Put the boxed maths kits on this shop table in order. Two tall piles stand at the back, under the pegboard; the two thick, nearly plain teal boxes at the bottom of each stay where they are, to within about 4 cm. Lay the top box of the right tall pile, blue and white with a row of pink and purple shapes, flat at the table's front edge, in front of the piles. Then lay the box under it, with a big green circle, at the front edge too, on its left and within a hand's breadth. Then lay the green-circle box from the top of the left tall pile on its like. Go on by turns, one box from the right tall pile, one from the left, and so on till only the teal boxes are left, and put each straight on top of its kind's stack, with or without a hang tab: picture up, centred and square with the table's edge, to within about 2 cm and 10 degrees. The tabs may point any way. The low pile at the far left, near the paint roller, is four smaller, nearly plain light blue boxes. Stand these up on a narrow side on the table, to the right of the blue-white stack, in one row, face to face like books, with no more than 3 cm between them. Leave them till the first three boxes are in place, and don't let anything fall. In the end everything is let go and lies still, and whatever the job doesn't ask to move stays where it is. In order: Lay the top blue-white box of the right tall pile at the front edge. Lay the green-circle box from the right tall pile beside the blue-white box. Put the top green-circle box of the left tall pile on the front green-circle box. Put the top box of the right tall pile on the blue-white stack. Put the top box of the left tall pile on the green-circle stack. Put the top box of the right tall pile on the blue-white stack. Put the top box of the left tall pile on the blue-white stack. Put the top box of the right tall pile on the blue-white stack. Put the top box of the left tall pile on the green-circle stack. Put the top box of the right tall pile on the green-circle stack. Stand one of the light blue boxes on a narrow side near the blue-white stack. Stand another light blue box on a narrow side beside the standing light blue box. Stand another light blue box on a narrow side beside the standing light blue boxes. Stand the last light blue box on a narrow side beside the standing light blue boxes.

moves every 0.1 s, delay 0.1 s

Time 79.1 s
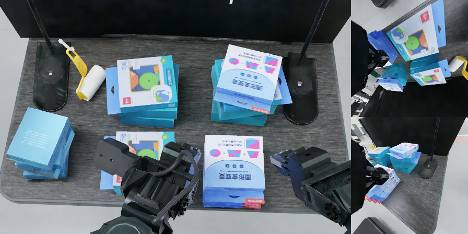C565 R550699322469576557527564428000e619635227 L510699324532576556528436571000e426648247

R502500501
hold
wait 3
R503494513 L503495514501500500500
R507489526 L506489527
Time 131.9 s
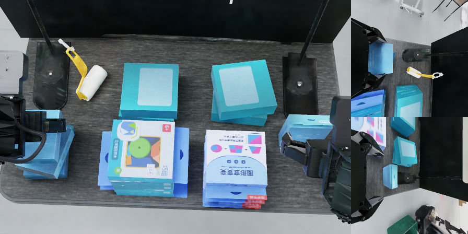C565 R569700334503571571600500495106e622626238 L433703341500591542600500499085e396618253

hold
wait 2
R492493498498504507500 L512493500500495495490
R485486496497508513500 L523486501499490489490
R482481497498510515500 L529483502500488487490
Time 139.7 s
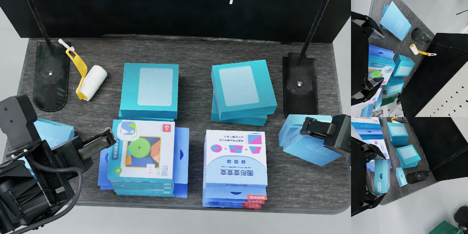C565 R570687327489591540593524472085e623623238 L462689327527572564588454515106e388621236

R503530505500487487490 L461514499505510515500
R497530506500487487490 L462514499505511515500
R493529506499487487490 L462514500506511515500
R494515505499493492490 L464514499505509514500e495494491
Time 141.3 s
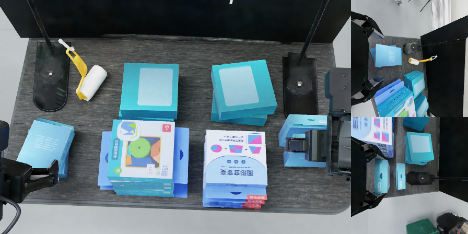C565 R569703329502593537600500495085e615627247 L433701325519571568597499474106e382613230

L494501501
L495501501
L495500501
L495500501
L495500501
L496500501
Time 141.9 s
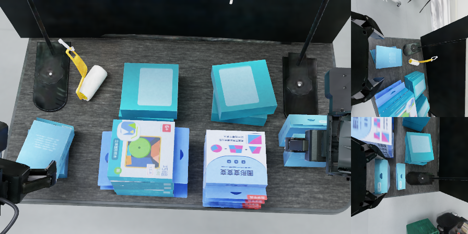C565 R569703329502593537600500495085e615627247 L432702325518571568597500474106e382613230

L497500500
hold
hold
hold
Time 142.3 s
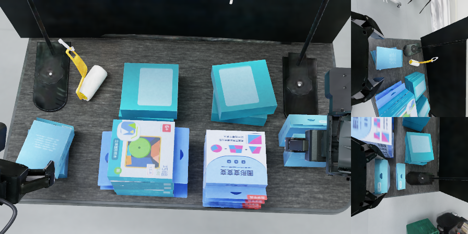C565 R569703329502593537600500495085e615627247 L431702325518571568597500474106e382613230

hold
R500508504 L501512505
R501516508 L502523510
R500517507 L506529510
R500513505 L505529509
R500509503 L504524507
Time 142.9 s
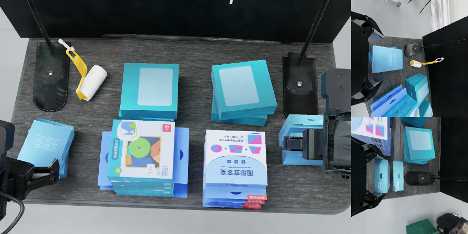C565 R569707332502593537600500495085e613628249 L431711329517571568597501474106e386619232

R499507500 L503519505
R499506499 L503512502500501499484
R499506497 L503507501500501499484
R499505496499499500517 L502504500500500500469
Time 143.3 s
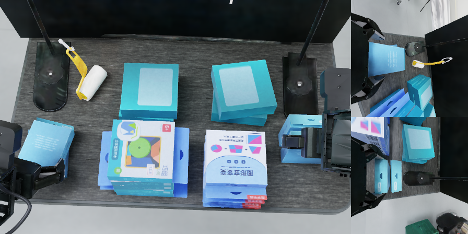C565 R569709333502592538600500495085e612629249 L432717331518571568597500474098e389624234

R499504496499499500517 L503502500500500500478
R500502496499500500518 L502501500500500500487
R500500497499500500509 L502500499499500500487
R499493496 L502497499499500500487
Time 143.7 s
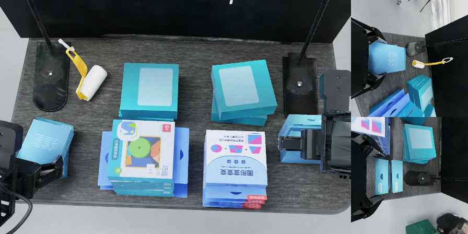C565 R569709333502593538600500495104e612629249 L432717331518571569597501474085e389624235

R499487495 L502494499
R499487493507500501500 L501484500
R499491492512499500500 L501477502
R497497488510499500500 L500476504
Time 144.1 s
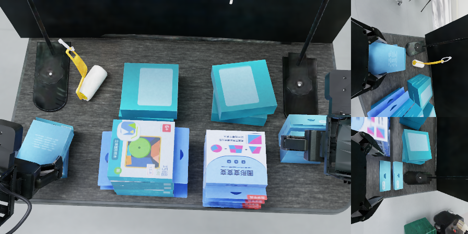C565 R570705331503590544600500495106e615628245 L432714330518572568597501474085e388622234

R496498492505499501500 L500486502
R498496492507499500500 L500494501
R499493493511500500500 L501498501
R497496489509500500500
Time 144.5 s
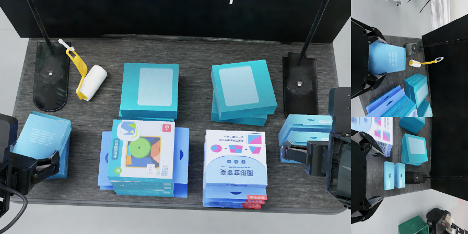C565 R570702329503583556600500495106e620628239 L432709330518571568597501474085e386619234

R498499492505500500500 L501498501
R498499493504499500500
R499498493506499500500
R498498492507500500500
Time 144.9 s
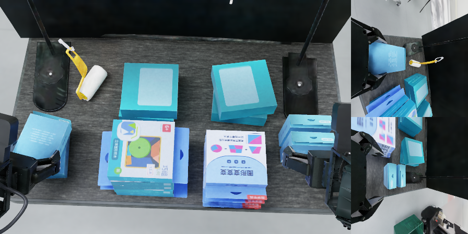C565 R569701326503577564600500495106e622628233 L432709331518571568597501474085e386619234

R498498491507500500500
R498499492505499500500
R499501494
R499501498e499504495
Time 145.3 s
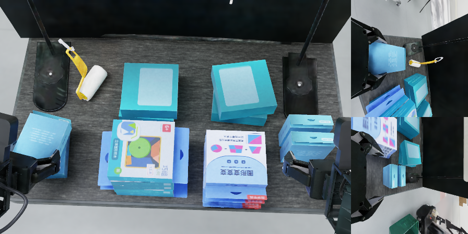C565 R569699324503571570600500495106e624628229 L432709331518571568597501474085e386619234

Re498504496
hold
hold
hold
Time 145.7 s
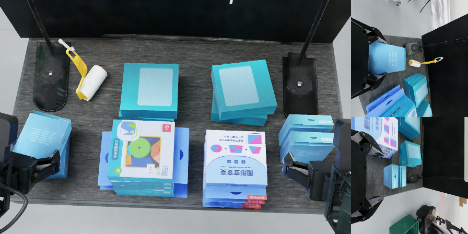C565 R569700324503571570600500496106e623629228 L432709331518571568597501474085e386619234

hold
R493495500498503507500 L508488501504507502490
R486490500495506514500 L515476502507513504490
R482486502495507516500 L519470502508515505490
R483485502495506516500 L520470501508515506490
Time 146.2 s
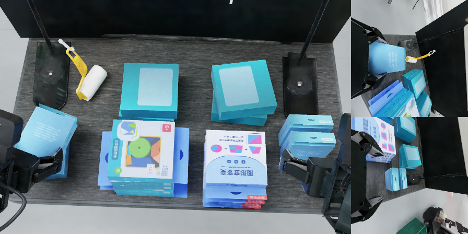C565 R565697323497575567599513490106e623629228 L436702331523567570593507463085e385617233

R490491501497504509500 L514482500505509503490
R490490502498504509500 L515483500505509503490
R484489500495506515500 L520478500506513505490
R490490502497504510500 L515483501504509503490
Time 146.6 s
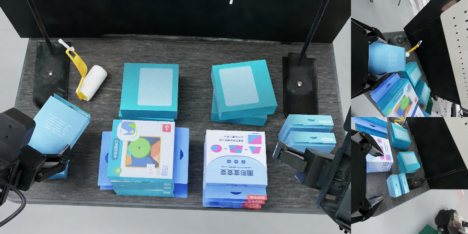C565 R560693324488577562594530481106e623629229 L443693332531563572584517449085e383613233

R490490502497504509500 L516484502505509503490
R484488501495506514500 L523481500507514506490
R490491502497504510500 L518485501505509503490
R490491502497504510500 L518486501505509503490
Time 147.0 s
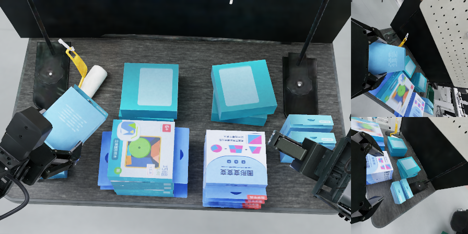C565 R554689324479578559586543473106e622630229 L451686332538559571574527438085e383611234

R485489501495506514500 L526484500507513505490
R490491501497504510500 L521487501505509503490
R490491501497504510500 L522490500504510503490
R486488501495506514500 L529489500506514505490
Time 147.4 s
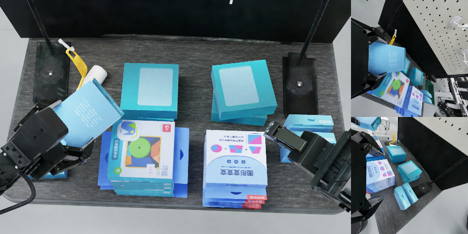C565 R550686324471578556576554464106e621632229 L459680333545556570563536431085e384611236

R489491501497504510500 L523491501505509503490
R490491501497504510500e494509496 L524493501505509503490
R485488501495506514500e491512495 L531492500507514505490
R491492502497504509500 L524493500504509502490
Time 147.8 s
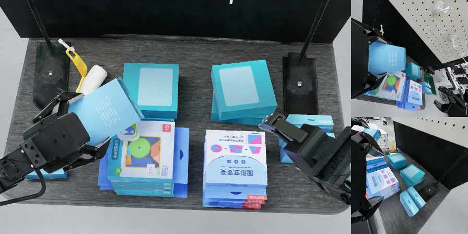C565 R544681325461575553563564456106e619634228 L469676333553553566548546425085e385613239

R490492501497504510500 L523495501504509503490e507510506
R485488501495506515500 L531495501507514505490e511512510
R490491501497504510500 L524496500505509502490
R491491501497504510500 L523498500504509503490
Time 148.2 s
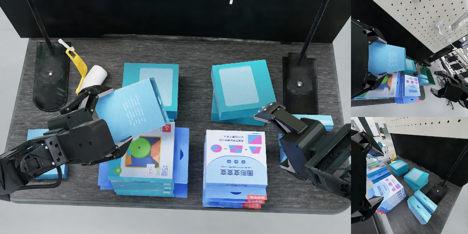C565 R539677325452571552548571448106e617637227 L479674334560551561533554423085e389616243

R486488501494506514500 L531498501507513506490
R489491501496504509500 L525497501505509503490
R490491501497504510500 L524499500504509503490
R486488501495506515500 L531500501507513505490
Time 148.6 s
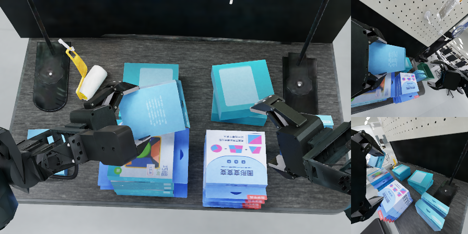C565 R535674325445566551533574441106e614640226 L489673334565550557518562424085e392618247

R490492500497504510500 L525498500505510502490
R490491501497505510500 L523500500504510503490
R486488501495507514500 L530501501507513506490
R489491500497504510500 L525499500505509503490
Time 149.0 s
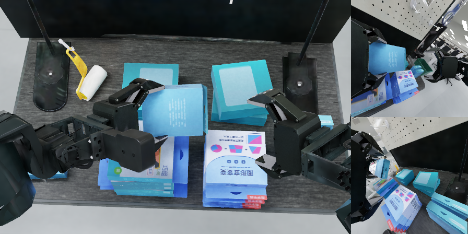C565 R530670326438558552515574435106e611644225 L500672334571550549502569428085e397620252

R490491501496504510500 L509500500501503501490
R486488502494506515500 L500502500
R481497506497503510500 L507502499
R485508511 L513502499
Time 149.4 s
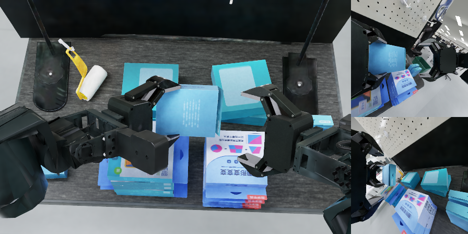C565 R524666327432550553498571430106e605648224 L504672334573550547497571430085e400621255

R487510511e483508509 L514501498
R488508508e485507506 L511500498
R493505504 L507501498e504506499
R495504504 L507501498e504506499
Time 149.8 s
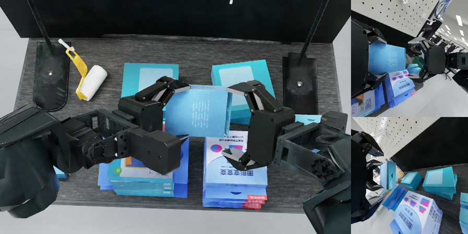C565 R519669330431550553497571429106e600651227 L508672334573550547497571430085e402622257

R494504505 L506501499
R493504504 L506501499
R495503504 L505501499
R495503504 L505501499
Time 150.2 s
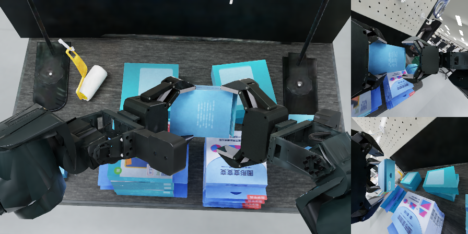C565 R517671332431550553497571429106e598651228 L510672334573550547497571430085e403623257

R496502503 L503501499
R497502501500500500481 L503501499
R497502502500500500481 L503501499
R497502502500500500470 L503501499
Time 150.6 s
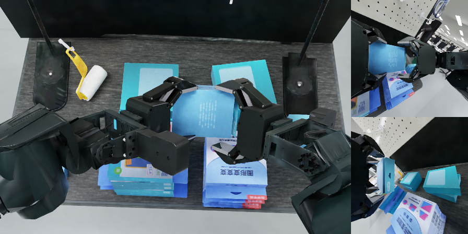C565 R516672333431550553497571429096e597652229 L511672334573550547497571430085e404624257

R498501501500500500481 L502501499
R498502500500500500487 L502500499
R498501500500500500487 L503500499
R499501499500500500487 L503500498
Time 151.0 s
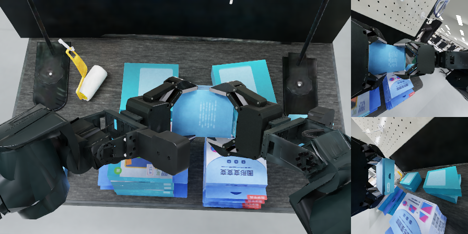C565 R515672334432550554496571430085e596652230 L511672334572550547497571430085e404624257

R498501499 L503499498
R498501499 L502499498
R498500499 L502499498
R498500499 L502499498
L502499498
L502499498
L502499498
L502499498
L502499498
L502499498
L502499498500500499522
L502499498500500499522
L498499498500500500517
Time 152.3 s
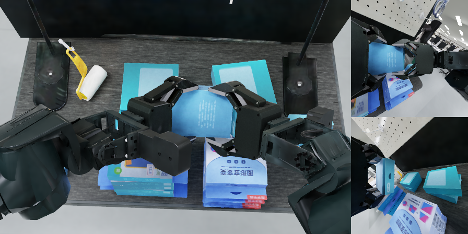C565 R515672333432550553496571430085e596652230 L512672334573549547497571430095e404624257

R502499501 L491501501499499501505
R513500498502498493490 L482494494
R524500496505495487490 L473486488
R529499496506493484490 L467492495497492500500
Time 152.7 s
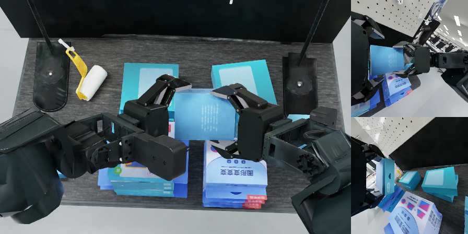C565 R518673332434553553503572431085e599650230 L509669331574549546496571429106e401622255

R529499495506493483490 L466501504493485498500
R530499495507493483490 L468506505491483497500
R529500494507493483490 L467507505491483498500
R530501494506493483490 L468508504492484498500
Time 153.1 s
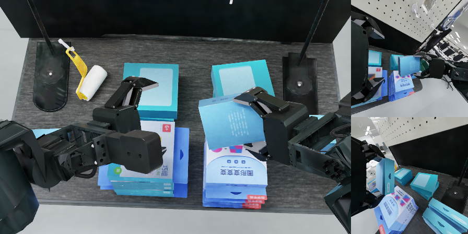C565 R530673330443564552528574439084e609643230 L497669331566552554513563423106e395620249

R529501494506493484490 L468509505492484497500
R530502495507493483490e517485495 L468512504491483497500
R529504493506493483490 L468513504492483498500
R530505494506494483490 L469514503492484498500
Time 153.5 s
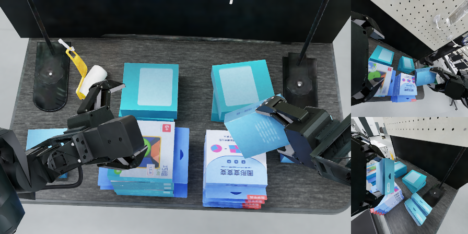C565 R543674327455572552552569450084e617636228 L485672332555556562535552422106e392620245

R531506494506494483490 L469515503491484498500
R528508492506493483490 L469516504491483498500e500508490
R528510493506493483490 L469517504492483498500e501510491
R526513492505493483490 L472519502491483497500
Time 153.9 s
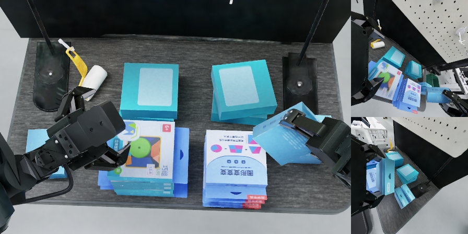C565 R555677325469577556573557462084e624629226 L474677333543562566555540427106e391621242

R526515493506493483490 L471519502491483498500
R522519493506493484490 L472518503491483498500
R520523492505493484490 L472519502491484497500
R515527492505493483490 L472520502492484497500
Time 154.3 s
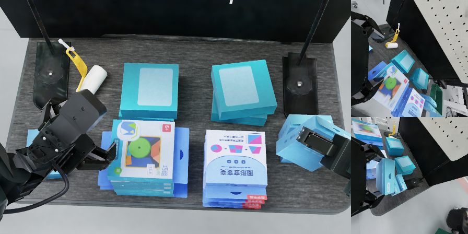C565 R566683323482577561588540476084e627625223 L464684334530569566573528437106e392624240

R513529493505493483490 L471521501491483498500
R506531493504493484490 L473522500490483498500
R502531496505494484490 L473521501491483498500
R496531497505494484490 L474521501491484498500
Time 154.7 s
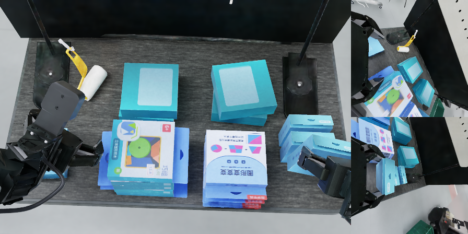C565 R570695321495574567598517488084e626627222 L454692334518576562587517454106e394628239

R494531497505493483490 L474522500491484497500
R496519498503496491490 L474522500491483497500
R499507498e496506498 L473523499491483498500
R502499502 L483514499495491499500
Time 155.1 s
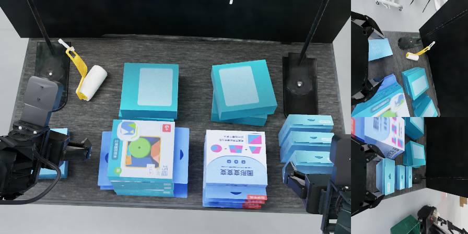C565 R568704320503571571600501496084e622633223 L445701335508583555596508474106e397632240

L485512499495492499500
R501499502 L484514498494489498500
R501499501 L483514499494490499500
L489509499497494500500
